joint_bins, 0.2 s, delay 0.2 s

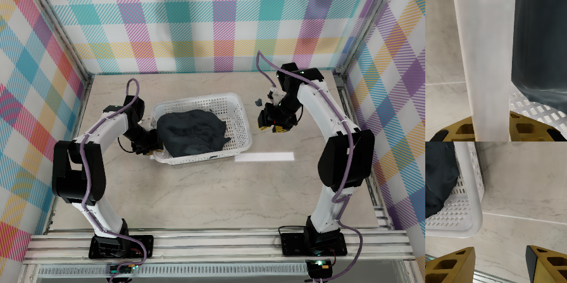R joints 13 106 98 -78 -19 12, 343 -179 171, -1 33 -94, 0 -94 -33, 39. L joints -7 99 69 -54 21 -17, 317 205 82, 3 -37 -93, 14 -92 37, 11. Camera -172 -2 965, 51 1 -86, -1 -100 -2

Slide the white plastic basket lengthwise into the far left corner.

128 128 128 128 128 128 110 138 128 128 133 124 108 0
